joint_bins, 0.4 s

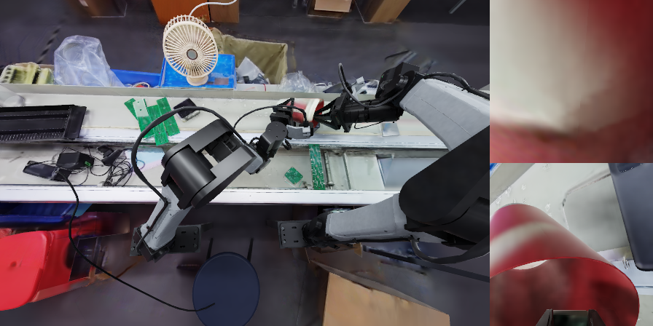R joints -24 100 72 -52 -44 7, 361 -263 127, 40 59 -71, -29 -65 -70, 19. L joints -51 135 67 67 -17 63, 408 -196 96, 83 -56 -2, -27 -37 -89, 73. Camera 63 -1 559, 31 -4 -95, -4 -100 3

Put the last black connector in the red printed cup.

134 130 122 142 129 137 0 128 128 128 128 128 128 157
